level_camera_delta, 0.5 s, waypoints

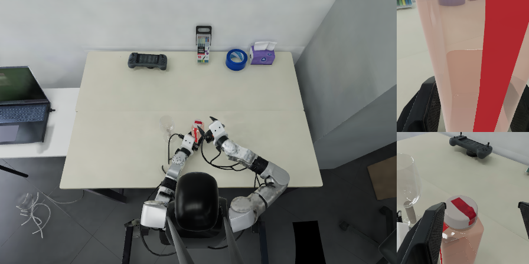R 44 862 414, -56 24 79, 80 -11 59, 60. L 17 1010 431, 51 15 85, 86 -1 -51, 43. Camera 1067, 2 92 40, 100 -2 0

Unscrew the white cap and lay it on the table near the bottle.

R502502499482511503501 L515516508501501502457
